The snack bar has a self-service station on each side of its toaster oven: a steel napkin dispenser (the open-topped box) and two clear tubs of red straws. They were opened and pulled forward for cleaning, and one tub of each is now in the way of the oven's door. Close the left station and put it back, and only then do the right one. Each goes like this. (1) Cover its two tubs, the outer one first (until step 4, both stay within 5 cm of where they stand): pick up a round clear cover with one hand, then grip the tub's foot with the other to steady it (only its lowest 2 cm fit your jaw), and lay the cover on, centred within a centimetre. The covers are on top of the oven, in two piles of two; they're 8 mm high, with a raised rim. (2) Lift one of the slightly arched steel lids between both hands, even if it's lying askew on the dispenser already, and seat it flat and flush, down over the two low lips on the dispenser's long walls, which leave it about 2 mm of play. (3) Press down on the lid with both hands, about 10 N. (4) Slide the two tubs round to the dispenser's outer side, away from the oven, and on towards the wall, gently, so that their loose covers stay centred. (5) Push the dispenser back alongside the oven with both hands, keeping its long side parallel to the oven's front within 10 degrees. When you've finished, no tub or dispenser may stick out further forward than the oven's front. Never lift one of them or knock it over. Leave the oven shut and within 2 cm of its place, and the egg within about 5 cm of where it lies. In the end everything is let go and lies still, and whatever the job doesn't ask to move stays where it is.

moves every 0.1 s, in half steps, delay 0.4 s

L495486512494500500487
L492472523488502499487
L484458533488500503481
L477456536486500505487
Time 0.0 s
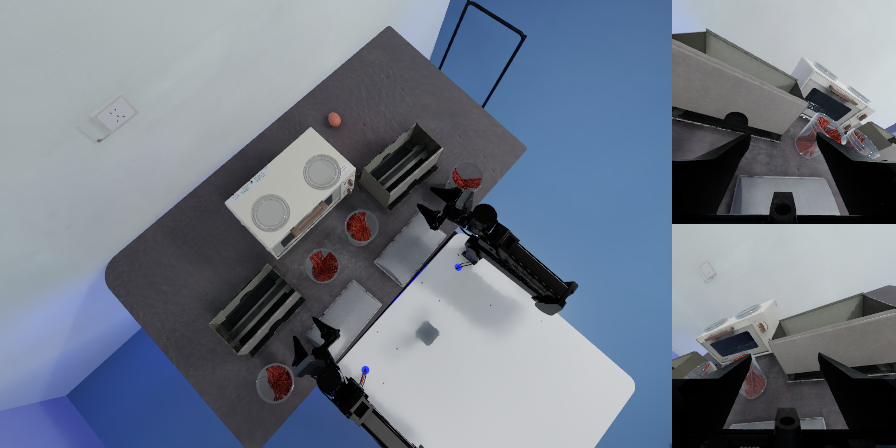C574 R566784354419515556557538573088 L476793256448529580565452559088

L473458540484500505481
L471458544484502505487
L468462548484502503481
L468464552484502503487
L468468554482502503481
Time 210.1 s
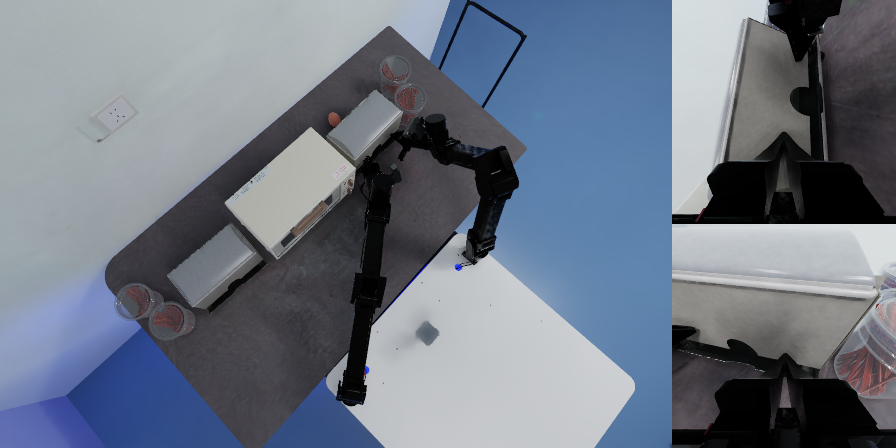C574 R547812420425551542549501587000 L525808396482529594528593477000

R524478450496494500529 L529446460506504498529
R522476447496496500540 L521448459504504498540
R522476449496496498534 L515448457504504496533
R517482459496496498540 L510456467504504496540
R510492469494496500537 L508466479504504496535
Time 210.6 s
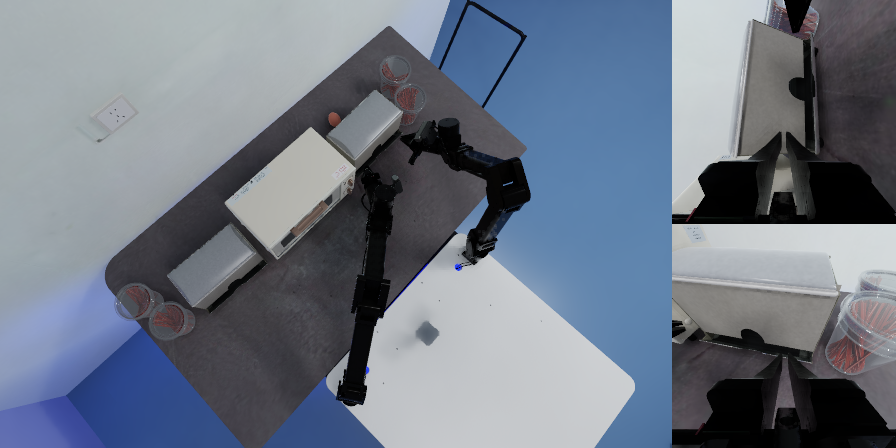C574 R556807414425550544550500586016 L525803385480529593528593477017

R508500475494498500523 L509478485502506496520
R506500476496498500508 L509480487502506496506
R506498478 L509478489504506496500
R505498480 L509476491504504496500
R505498480 L511476489504506496500
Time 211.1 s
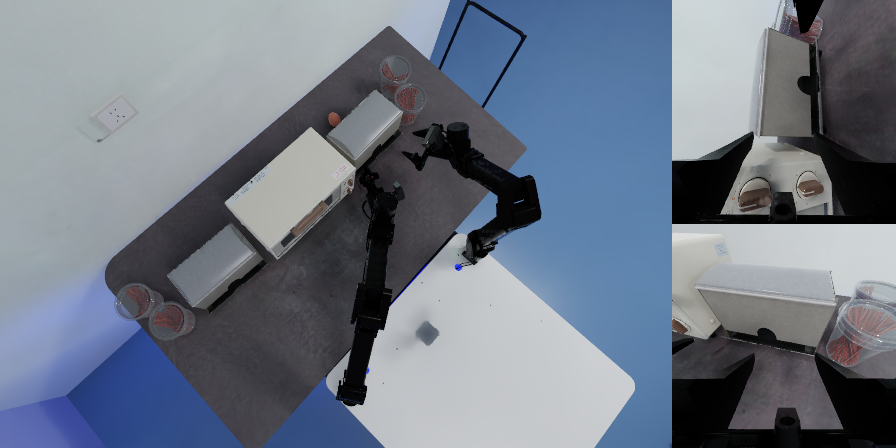C574 R560800406425550543550500587086 L524796377479529593527593477086

R505500484 L511478493502506496500
R503504488 L514482497504506496500
R501506490 L516486499502506496500
R501506490 L518486499502506496500
R501506490 L518486501502506496500
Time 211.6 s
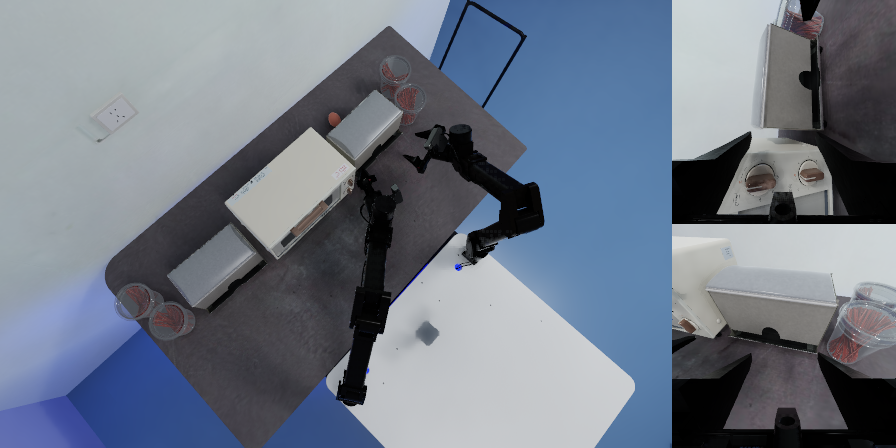C574 R560798403425550544550499587087 L523795375479529593528593478087

R501506490 L518486501502506496500
R500504494 L514488499
R500502496 L510494499
L504500500
hold
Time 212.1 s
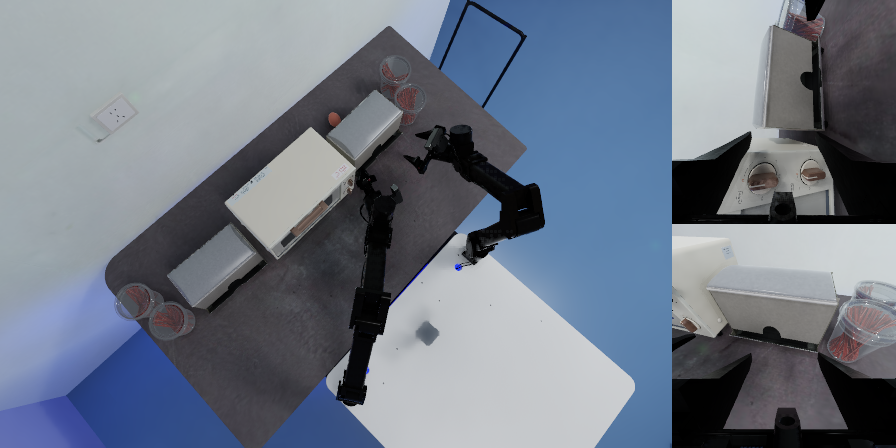C574 R561798403425550543550500587087 L523794375480528594528593478087

hold
hold
hold
hold
hold
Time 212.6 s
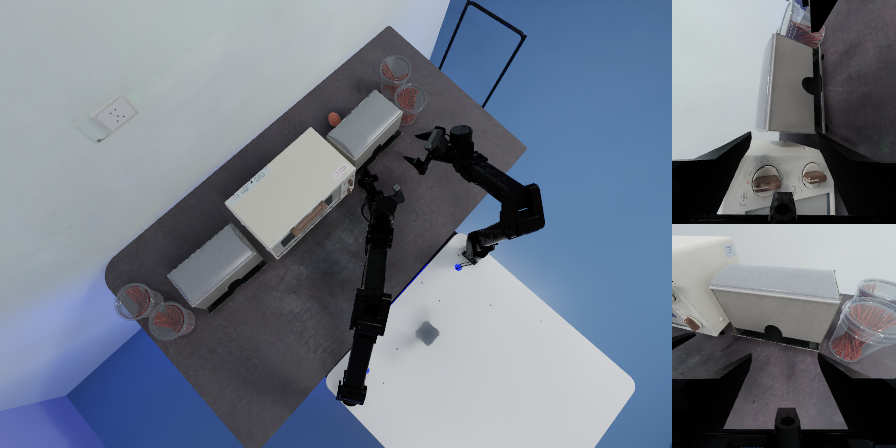C574 R561798402425550542549501587087 L524792375481528594529593478087

hold
hold
hold
hold
hold
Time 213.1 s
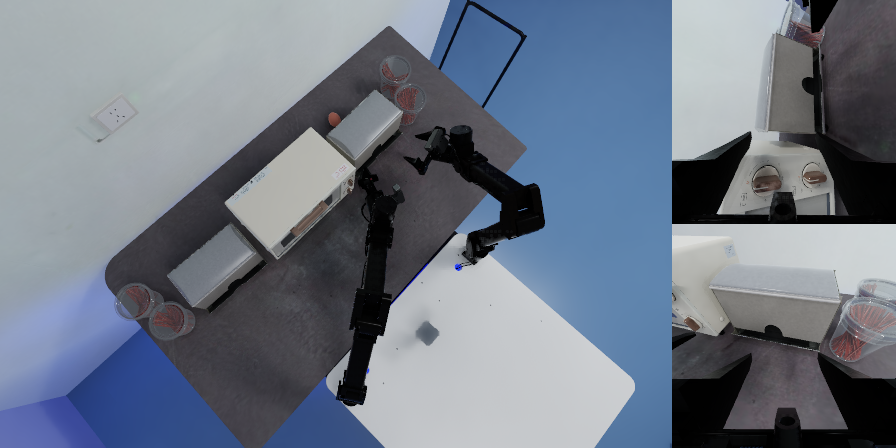C574 R561799402425550542549501587087 L524792375481528594529593478087

hold
hold
hold
hold
hold
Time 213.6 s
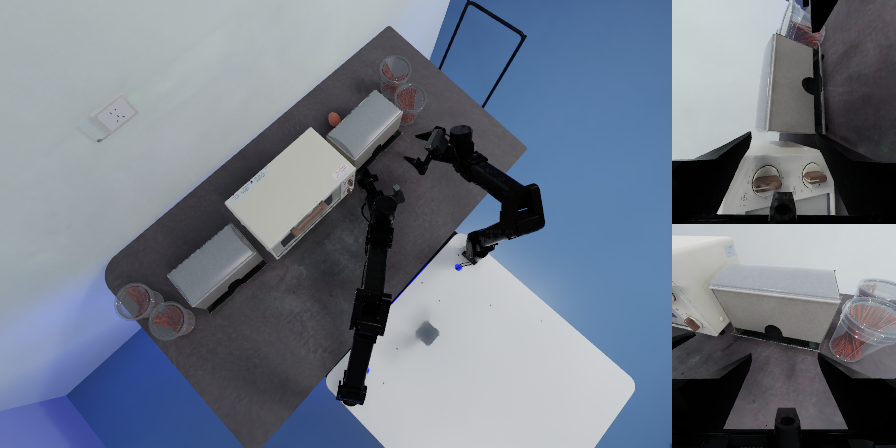C574 R561799402425550542549501587087 L524792375481528594529593478087

done
